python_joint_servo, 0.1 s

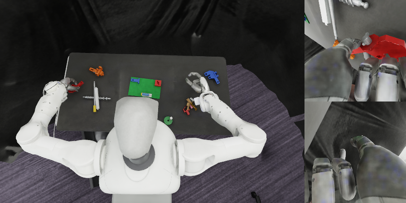R joints 60 -78 0 100 -20 -22 20, 475 -293 180, 50 84 -22, -77 55 32, 27, tips -38 -81 196, -36 -114 195, -17 -77 100, 3 -78 93, 23 -84 83. L joints 67 -73 5 74 -63 15 -15, 475 442 57, 4 -43 -90, 70 65 -28, 17, tips -42 82 195, -41 108 196, -20 75 101, 1 77 96, 18 80 85. Camera -9 -42 1240, 30 -2 -95, -2 -100 1
right.servo_j([1.040, -1.359, -0.006, 1.737, -0.355, -0.392, 0.353])
right.gripper.move(0.027)
right.move_thumb(-0.038, -0.081, 0.196)
right.move_index(-0.036, -0.114, 0.195)
right.move_middle(-0.017, -0.077, 0.100)
right.move_ring(0.003, -0.078, 0.093)
right.move_little(0.023, -0.084, 0.083)
left.servo_j([1.163, -1.273, 0.091, 1.288, -1.099, 0.257, -0.269])
left.gripper.move(0.017)
left.move_thumb(-0.042, 0.082, 0.195)
left.move_index(-0.041, 0.108, 0.196)
left.move_middle(-0.020, 0.075, 0.101)
left.move_ring(0.001, 0.077, 0.096)
left.move_little(0.018, 0.080, 0.085)

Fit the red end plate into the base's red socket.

right.gripper.move(0.029)
right.move_index(-0.036, -0.113, 0.195)
left.servo_j([1.163, -1.284, 0.099, 1.301, -1.057, 0.283, -0.244])
left.gripper.move(0.000)
left.move_index(-0.041, 0.108, 0.195)
